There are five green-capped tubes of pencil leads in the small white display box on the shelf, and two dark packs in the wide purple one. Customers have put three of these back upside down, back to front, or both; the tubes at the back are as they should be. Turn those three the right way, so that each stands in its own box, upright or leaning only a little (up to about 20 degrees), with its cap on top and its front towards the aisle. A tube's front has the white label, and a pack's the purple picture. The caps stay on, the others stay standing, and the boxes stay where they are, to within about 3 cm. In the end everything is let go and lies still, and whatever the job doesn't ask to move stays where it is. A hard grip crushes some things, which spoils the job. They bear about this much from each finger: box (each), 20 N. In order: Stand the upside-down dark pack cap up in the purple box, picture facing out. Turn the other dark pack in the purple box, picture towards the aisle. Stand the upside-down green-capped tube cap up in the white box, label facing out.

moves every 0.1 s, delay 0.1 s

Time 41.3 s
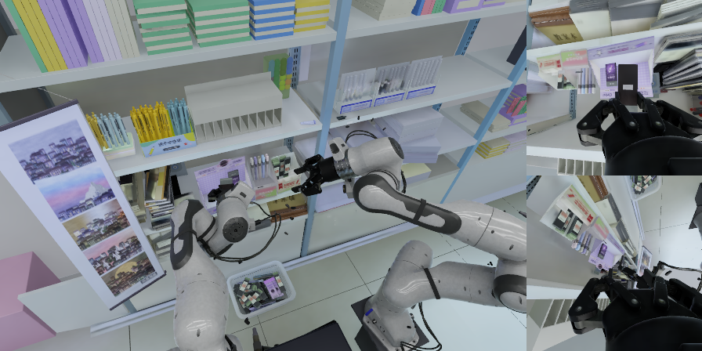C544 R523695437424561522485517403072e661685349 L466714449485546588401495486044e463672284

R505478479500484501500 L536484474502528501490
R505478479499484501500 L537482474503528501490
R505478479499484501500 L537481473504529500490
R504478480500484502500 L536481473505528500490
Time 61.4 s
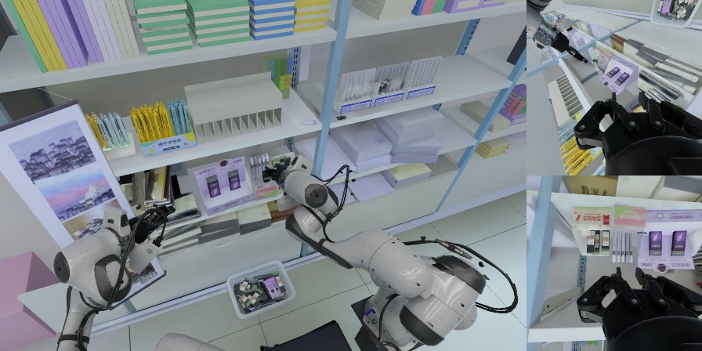C544 R508710471467546582407500463040e602685331 L423704411545543578438578492057e414716249

R542524519495497498500
R539527522495497497500
R533528522496497497500
R523532526496497497500
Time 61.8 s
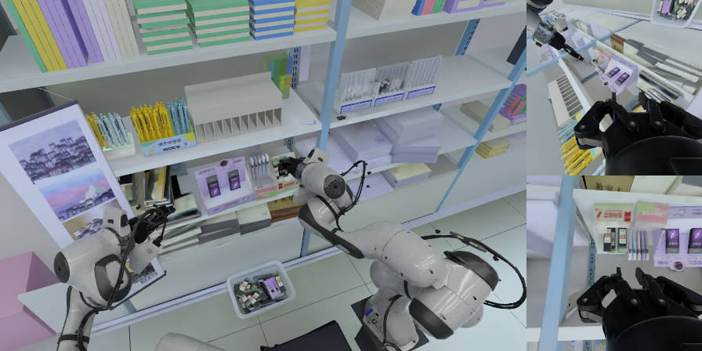C544 R521708478467546582407499463040e607682333 L423704411545543578438578492057e414716249

R513534526496497497500
R506535525495497497500
R503534523495497497500
R501531521496498497500
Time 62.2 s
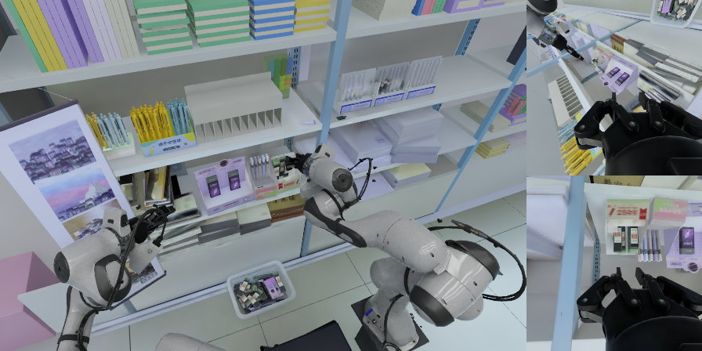C544 R527711486467547582407499463040e608678338 L423704411545543578438578492057e414716249

R498529518497498497500
R496527516497498496500
R494525513497498496500
R493524512497498496500
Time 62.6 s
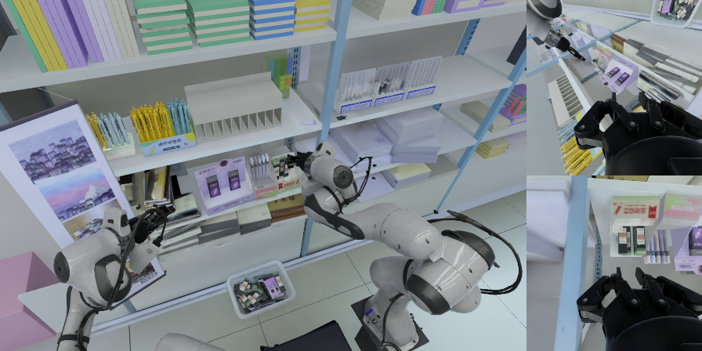C544 R528713491467547582407499463040e607676343 L423704411545543578438578492057e414716249

R493524511497498497500
R494524511497497497500
R494524509497497497500
R494523506497497496500
